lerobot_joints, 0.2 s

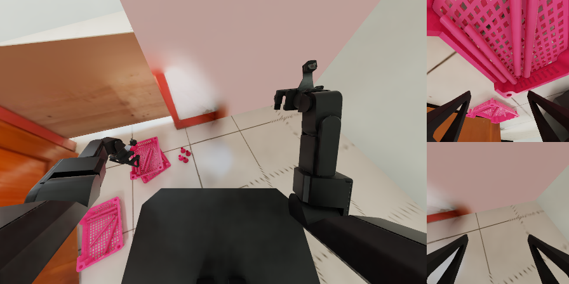R joints -17 11 -3 -111 -4 2 71, 608 -274 456, 83 -9 -55, -2 -99 14, 99. L joints 28 -32 0 27 12 -41 -71, 455 502 109, -25 -1 -97, -22 -97 7, 94. Torso joints 321. Base. Camera 220 25 770, 50 0 -87, 0 -100 0
{"right_j1.pos": -17.0, "right_j2.pos": 11.1, "right_j3.pos": -2.6, "right_j4.pos": -110.9, "right_j5.pos": -4.4, "right_j6.pos": 2.4, "right_j7.pos": 71.5, "right_grip.pos": 99, "left_j1.pos": 27.6, "left_j2.pos": -32.3, "left_j3.pos": -0.3, "left_j4.pos": 27.3, "left_j5.pos": 12.0, "left_j6.pos": -41.0, "left_j7.pos": -70.6, "left_grip.pos": 94, "t1.pos": 321.5, "forward.pos": 0.0, "left.pos": 0.0, "turn_left.pos": 0.0}

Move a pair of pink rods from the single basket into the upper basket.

{"right_j1.pos": -17.0, "right_j2.pos": 11.1, "right_j3.pos": -2.6, "right_j4.pos": -110.9, "right_j5.pos": -4.4, "right_j6.pos": 2.4, "right_j7.pos": 71.7, "right_grip.pos": 99, "left_j1.pos": 20.1, "left_j2.pos": -33.6, "left_j3.pos": 3.2, "left_j4.pos": 36.6, "left_j5.pos": 15.6, "left_j6.pos": -41.0, "left_j7.pos": -72.6, "left_grip.pos": 93, "t1.pos": 321.5, "forward.pos": 0.0, "left.pos": 0.0, "turn_left.pos": 0.0}
